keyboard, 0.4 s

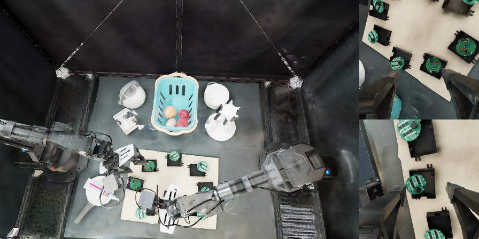R -47 858 -38, -33 94 -8, 20 15 97, 54. L -144 788 107, 53 83 -18, -82 45 -35, 57. Camera 959, 1 94 34, 100 -1 0

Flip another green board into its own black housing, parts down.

R> a43 f9 s7 i3 e1 l3 L> d4 r14 w8 i1 e1 l10 x1
